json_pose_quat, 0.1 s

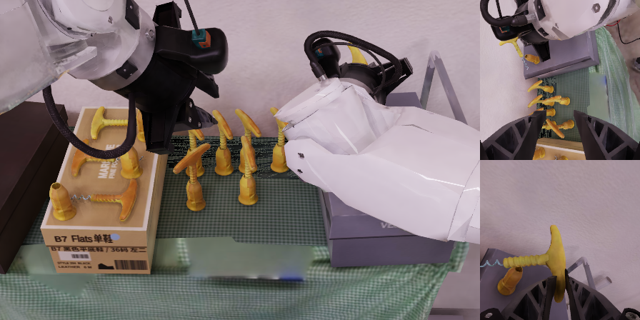R 669 -142 245, 89 -30 -35, -2 -79 61, 13. L 497 61 332, 45 -42 -79, -87 1 -50, 35. Camera 14 5 728, 71 3 -70, 3 -100 -2
{"right": {"position": [0.669, -0.142, 0.245], "rotation": [0.281, 0.806, 0.159, 0.496], "gripper": 0.013}, "left": {"position": [0.497, 0.061, 0.332], "rotation": [0.033, -0.625, 0.710, -0.324], "gripper": 0.035}}

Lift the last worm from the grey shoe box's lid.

{"right": {"position": [0.637, -0.113, 0.254], "rotation": [0.347, 0.718, 0.276, 0.536], "gripper": 0.000}, "left": {"position": [0.497, 0.060, 0.332], "rotation": [0.033, -0.624, 0.710, -0.324], "gripper": 0.036}}
